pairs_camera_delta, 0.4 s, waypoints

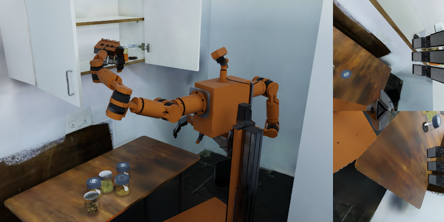R 187 204 2250, 0 99 17, 62 13 -77, 114, tips -129 -30 147, -224 -160 112, -204 -195 107, -176 -221 96. L -303 -260 1843, -2 91 41, -67 -32 67, 89, tips -130 48 138, -181 149 125, -157 178 123, -127 200 112. Base. Head 28 33. Camera 1128, 0 -94 -34

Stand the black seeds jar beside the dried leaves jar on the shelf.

done
